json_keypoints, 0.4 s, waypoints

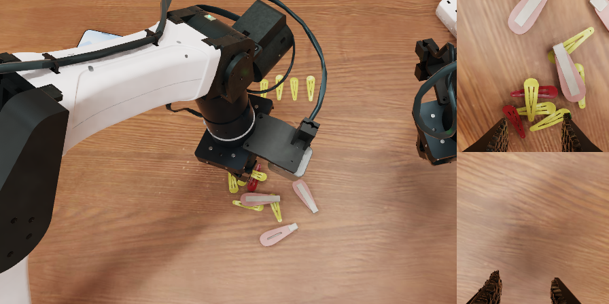R 305 -234 97, 15 4 -99, 29 -96 0, 35. L 295 10 50, -2 -16 -99, -94 35 -3, 36. Camera -6 -24 699, 44 8 -90, 7 -100 -6
{"right": {"points": [286.4, -239.0, 215.9, 296.9, -207.4, 97.3, 312.7, -260.3, 97.5]}, "left": {"points": [297.8, 28.6, 168.6, 268.7, 19.5, 49.2, 321.2, 0.2, 51.0]}}

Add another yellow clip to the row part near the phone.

{"right": {"points": [286.5, -239.0, 215.9, 297.0, -207.2, 97.3, 312.9, -260.5, 97.5]}, "left": {"points": [298.7, 21.7, 163.8, 268.2, 11.2, 44.9, 320.0, -9.4, 46.6]}}
